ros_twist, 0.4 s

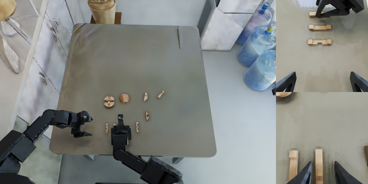R 433 35 22, 62 1 -78, 4 -100 2, 34. L 417 201 68, 3 -64 -77, -100 -5 0, 81. Camera 78 -49 1154, 45 0 -89, 3 -100 1

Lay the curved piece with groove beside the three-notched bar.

right_twist: {linear: {x: 0.103, y: -0.059, z: 0.036}, angular: {x: 0.00, y: -0.02, z: -0.11}}
right_gripper: {position: 0.049}
left_twist: {linear: {x: 0.000, y: 0.000, z: 0.000}, angular: {x: 0.00, y: 0.00, z: 0.00}}
left_gripper: {position: 0.082}
